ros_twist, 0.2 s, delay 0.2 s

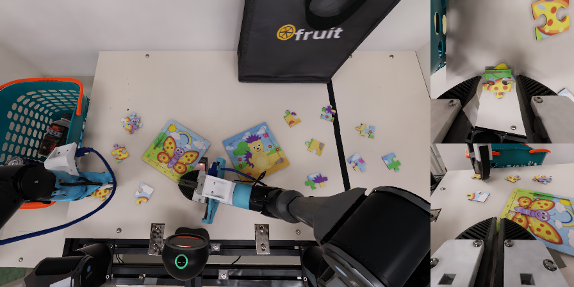R 194 63 21, 20 90 -38, 98 -21 1, 4. L 175 298 15, 3 1 -100, 30 -95 0, 52. Camera 143 -26 585, 28 1 -96, 1 -100 -1

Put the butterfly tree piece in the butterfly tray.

right_twist: {linear: {x: 0.000, y: 0.000, z: 0.000}, angular: {x: 0.00, y: 0.00, z: 0.00}}
right_gripper: {position: 0.004}
left_twist: {linear: {x: 0.006, y: -0.003, z: 0.036}, angular: {x: 0.01, y: -0.01, z: 0.02}}
left_gripper: {position: 0.033}
